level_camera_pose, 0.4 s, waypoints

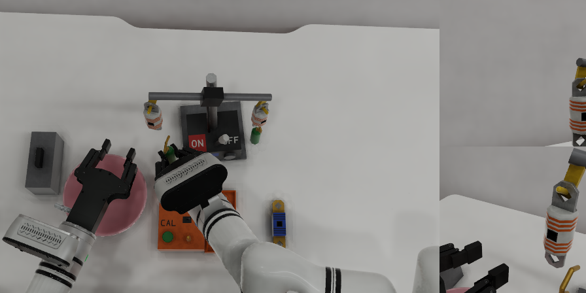R -83 909 279, -43 59 69, 85 0 53, 17. L -164 871 270, 35 13 93, 93 0 -35, 37. Camera 1057, 0 95 31, 100 0 0
R479727320457559569585500553017 L459718318535513593593500465037

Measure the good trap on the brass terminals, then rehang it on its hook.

R474729321459559570586500551000 L455720317541517590591499459036
